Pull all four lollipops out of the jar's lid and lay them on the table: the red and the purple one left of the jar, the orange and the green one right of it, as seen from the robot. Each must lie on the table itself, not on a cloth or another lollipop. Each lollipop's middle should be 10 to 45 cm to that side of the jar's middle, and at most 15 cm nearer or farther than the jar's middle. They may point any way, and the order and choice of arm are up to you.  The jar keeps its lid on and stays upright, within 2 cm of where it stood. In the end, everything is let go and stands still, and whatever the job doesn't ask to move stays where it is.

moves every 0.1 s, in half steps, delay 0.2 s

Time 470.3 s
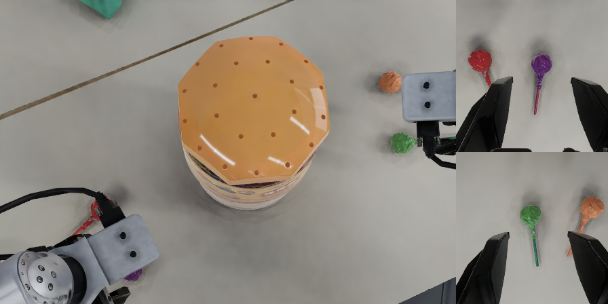C575 R556688311467594506502494600047e593642269 L469689271528594521547505412047e447644219

hold
hold
hold
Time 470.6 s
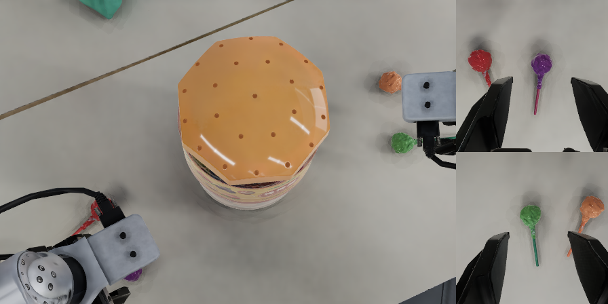C575 R556688311467594506502494600047e593642269 L469689271528594521547505412047e447644219

done
